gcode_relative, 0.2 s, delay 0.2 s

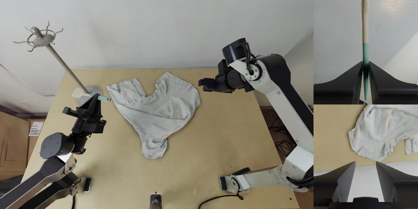R 350 -218 240, 37 15 -92, -3 99 15, 41. L 291 215 276, 93 -31 21, -8 37 92, 8. Camera 41 3 702, 46 -1 -89, 0 -100 1

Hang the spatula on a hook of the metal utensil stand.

T1 G91 G1 X0.8 Y-3.7 Z-0.1 A0.0 B-0.1 C-0.3 S42.4
T2 G91 G1 X2.0 Y23.0 Z6.6 A-3.2 B1.0 C4.0 S0.0
